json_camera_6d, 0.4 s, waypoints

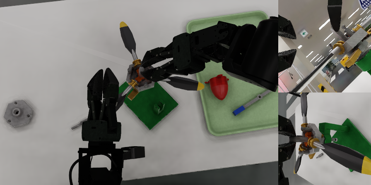R 10 -57 925, -72 22 66, 3 96 -28, 13. L -85 -48 883, 2 -99 14, -70 9 71, 24. Camera 1082, 0 -29 -96
{"right": {"position": [0.010, -0.057, 0.925], "rotation": [0.691, 0.187, 0.699, 0.028, 0.958, -0.284], "gripper": 0.013}, "left": {"position": [-0.085, -0.048, 0.883], "rotation": [0.716, 0.116, 0.688, -0.698, 0.089, 0.711], "gripper": 0.024}}

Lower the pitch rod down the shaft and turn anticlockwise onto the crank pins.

{"right": {"position": [0.010, -0.060, 0.928], "rotation": [0.665, 0.007, 0.747, 0.297, 0.915, -0.273], "gripper": 0.000}, "left": {"position": [-0.085, -0.048, 0.883], "rotation": [0.715, 0.116, 0.689, -0.699, 0.087, 0.710], "gripper": 0.025}}
